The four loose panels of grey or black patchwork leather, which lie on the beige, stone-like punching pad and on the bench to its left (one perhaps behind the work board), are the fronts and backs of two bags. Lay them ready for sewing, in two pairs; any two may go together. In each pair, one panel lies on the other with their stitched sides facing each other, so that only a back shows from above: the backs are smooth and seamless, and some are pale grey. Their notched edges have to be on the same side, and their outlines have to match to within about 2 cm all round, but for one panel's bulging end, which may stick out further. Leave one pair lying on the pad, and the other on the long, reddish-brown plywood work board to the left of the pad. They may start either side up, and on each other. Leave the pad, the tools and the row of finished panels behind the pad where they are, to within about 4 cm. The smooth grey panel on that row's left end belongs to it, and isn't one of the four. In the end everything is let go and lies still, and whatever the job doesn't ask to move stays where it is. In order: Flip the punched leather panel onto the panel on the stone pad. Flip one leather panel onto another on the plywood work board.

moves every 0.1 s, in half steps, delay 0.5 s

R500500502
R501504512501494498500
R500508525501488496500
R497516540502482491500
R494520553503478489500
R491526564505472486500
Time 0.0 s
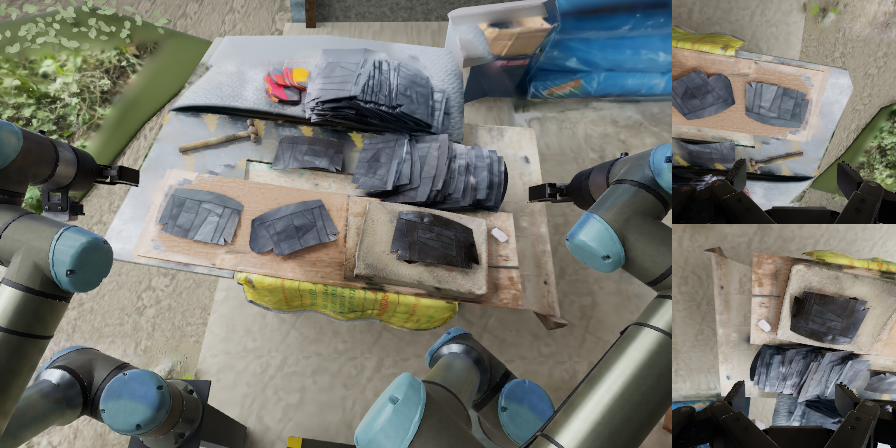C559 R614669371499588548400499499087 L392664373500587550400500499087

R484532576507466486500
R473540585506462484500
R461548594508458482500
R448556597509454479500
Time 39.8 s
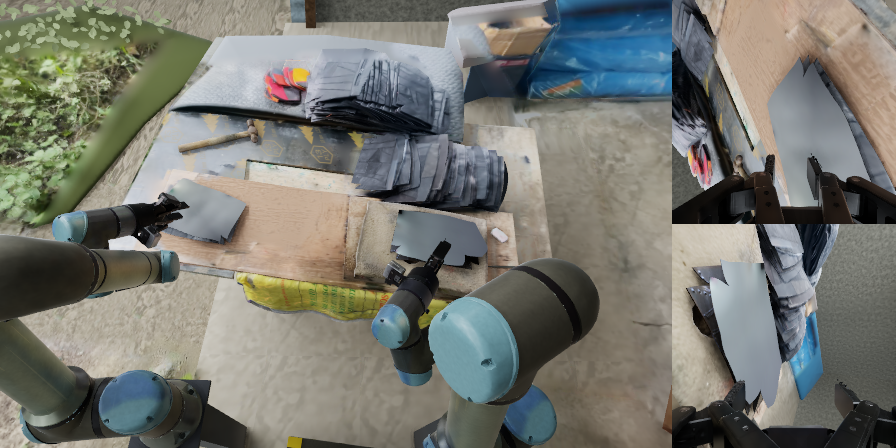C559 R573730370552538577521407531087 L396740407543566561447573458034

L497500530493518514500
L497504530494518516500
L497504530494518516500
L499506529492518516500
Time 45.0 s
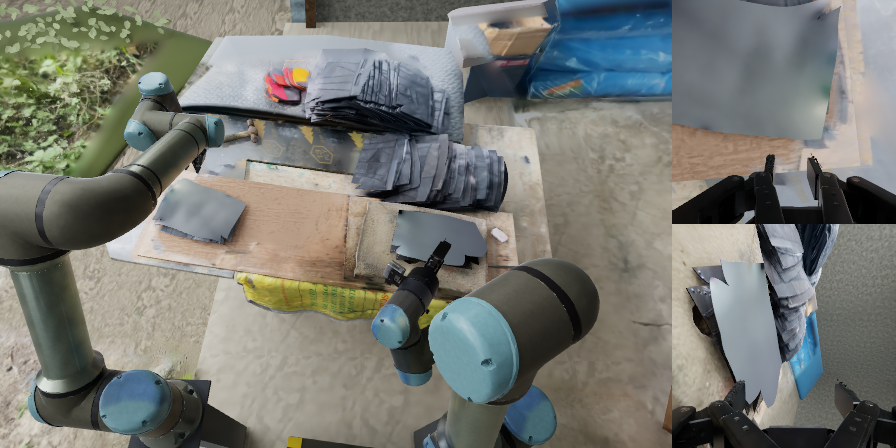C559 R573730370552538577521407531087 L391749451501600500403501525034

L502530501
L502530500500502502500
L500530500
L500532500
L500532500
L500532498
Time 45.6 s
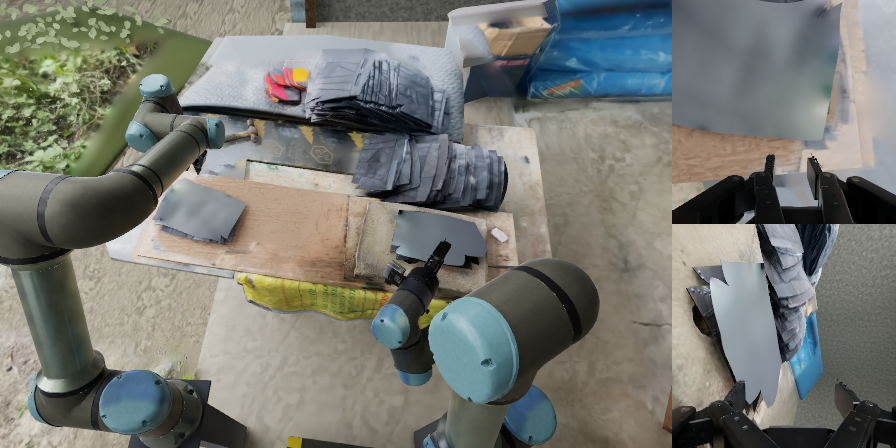C559 R573730370552538577521407531087 L391751452501600500403501525034

L499528496
L499528496
L497520488
L496514484
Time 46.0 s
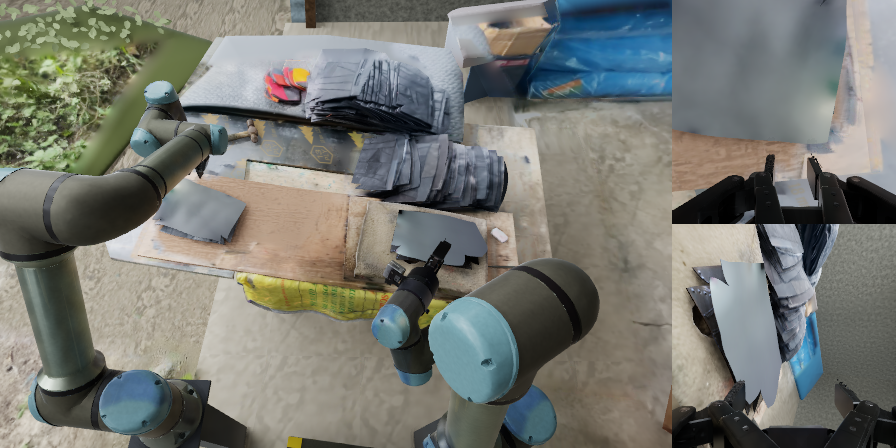C559 R573730370552538577521407531087 L391756452500600500403500525034

L493506481500496500500
L492498485500494500500
L490496486500490500500
L490496486500490500500
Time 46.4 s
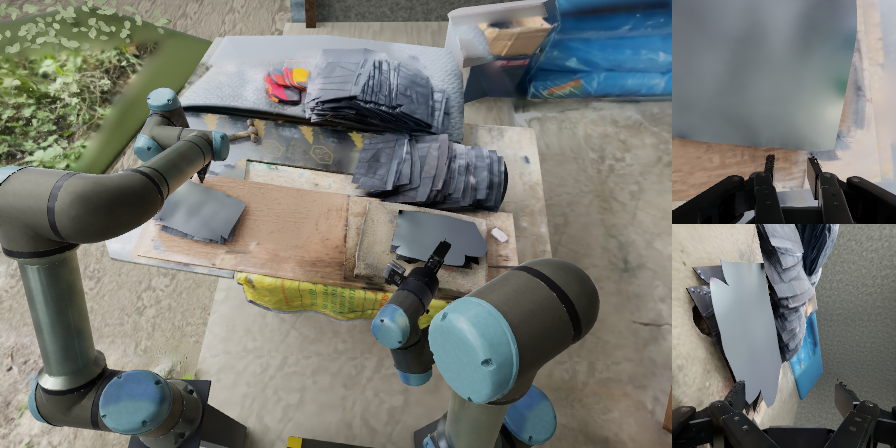C559 R573730370552538577521407531087 L391761451500600500403500525034

L493492496500494500500
L498488507
L500478510502500500540
L501476504500498500540
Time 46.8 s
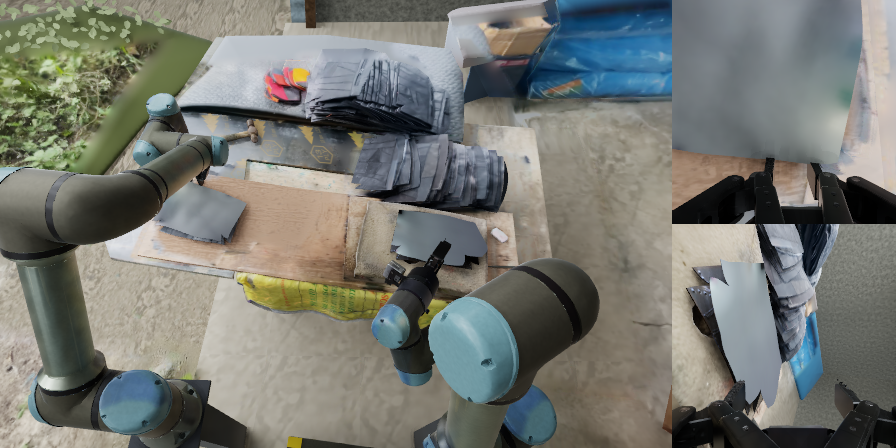C559 R573730370552538577521407531087 L390763448500600500403500523034

L500472502500498500540
L500468502500500500539
L500468502502500500526
L500468502502500500513
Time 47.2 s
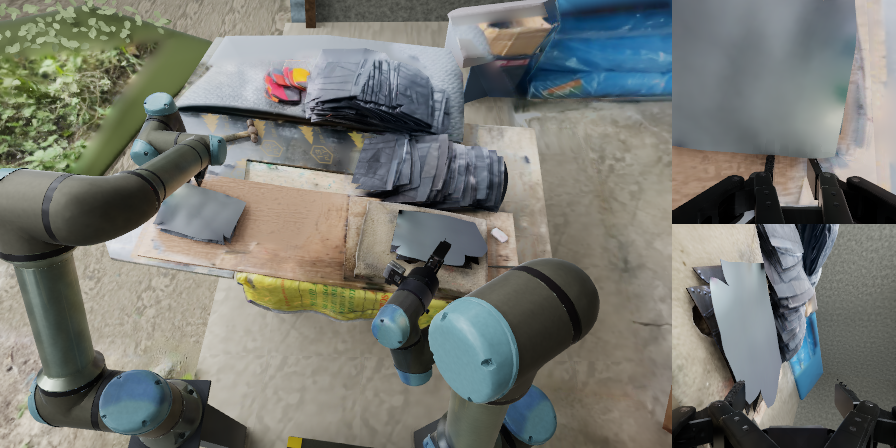C559 R573730370552538577521407531087 L390761448500600500402500520034

L501468504
L501468504
L500468502
L500468502
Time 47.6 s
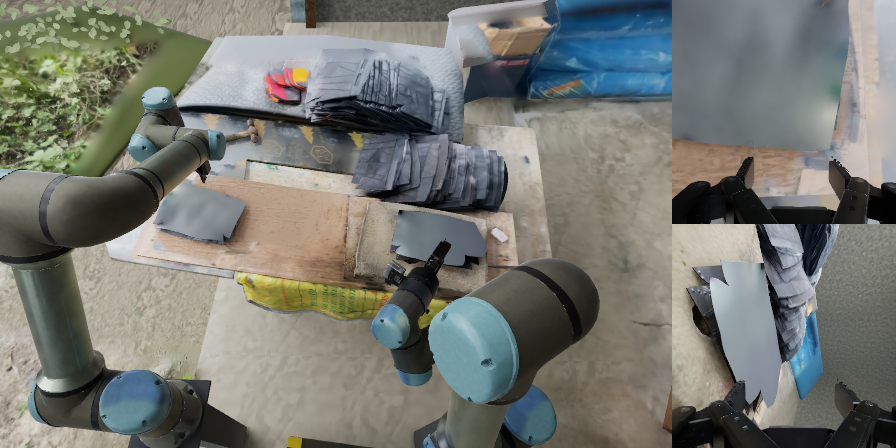C559 R573730370552538577521407531087 L390757448500600499402500520080

L500468502
L501468504
L500478502
L500488502
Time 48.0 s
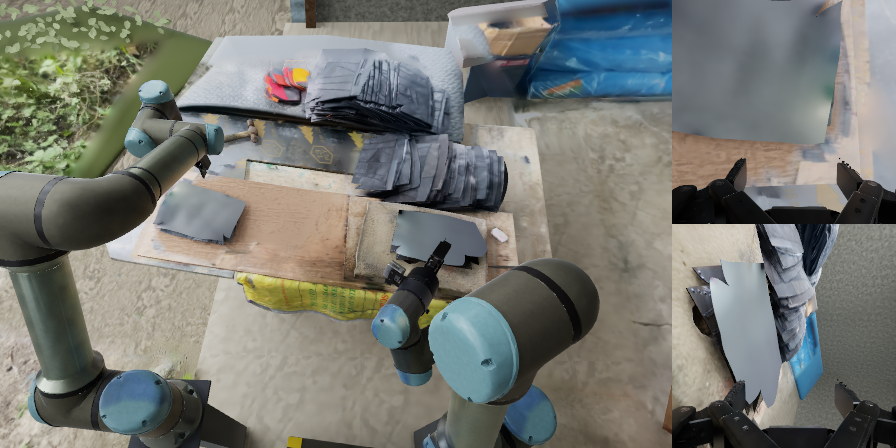C559 R573730370552538577521407531087 L390752449500600500402500520087

L500496500
L500496500
hold
hold
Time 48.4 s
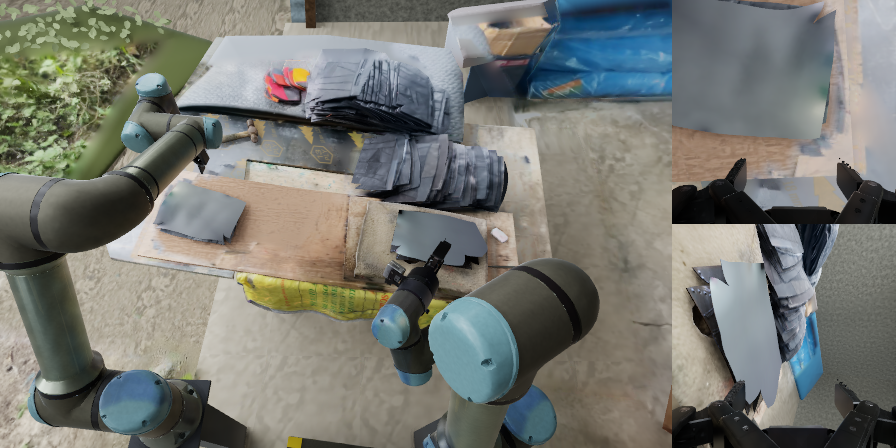C559 R573730370552538577521407531087 L390747449500600500402500520087

hold
hold
hold
hold
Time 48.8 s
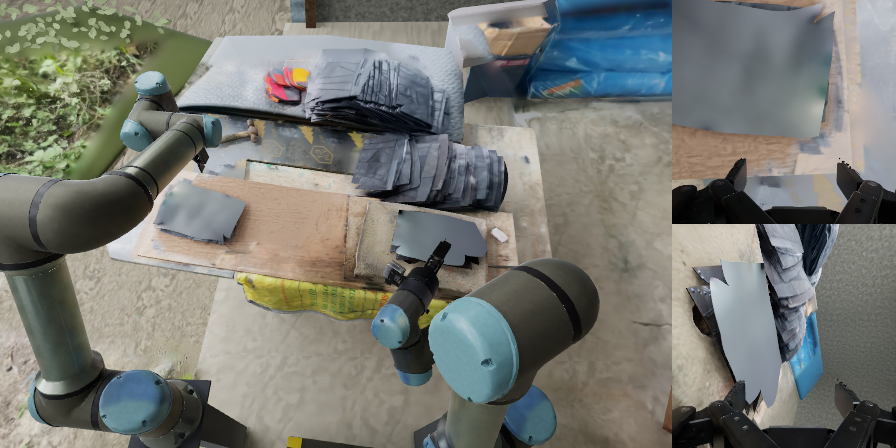C559 R573730370552538577521407531087 L390746449500600500402500520087

hold
hold
hold
hold
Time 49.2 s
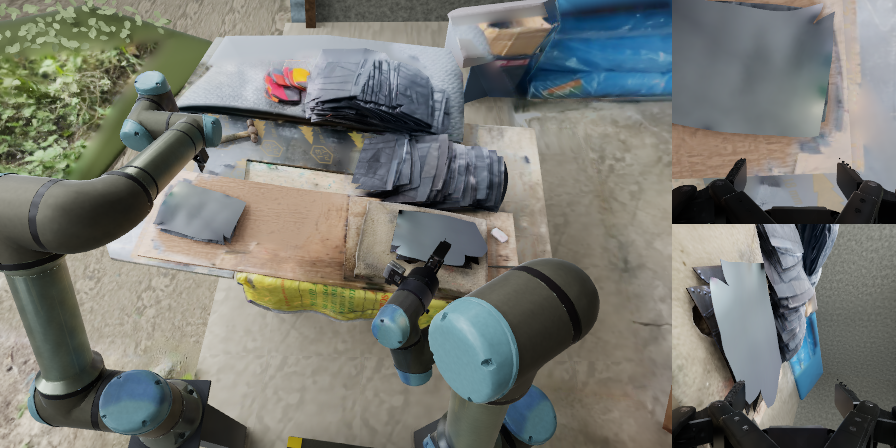C559 R573730370552538577521407531087 L390746449500600500402500519087

hold
hold
hold
hold
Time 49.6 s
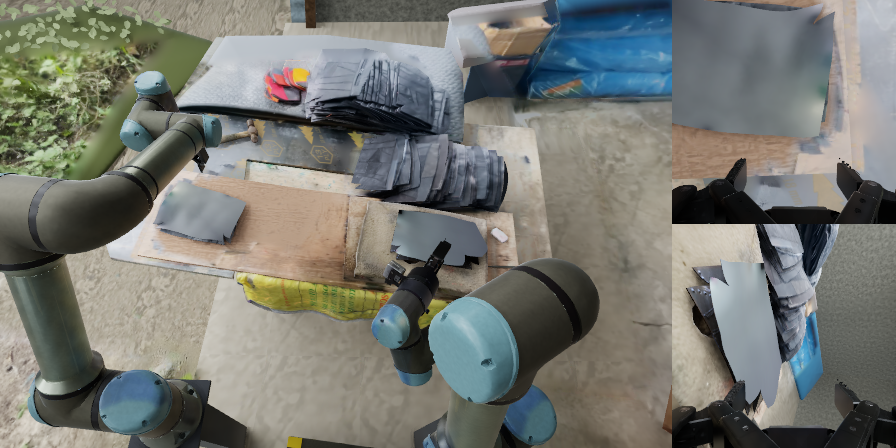C559 R573730370552538577521407531087 L390746449500600500402500519087

done
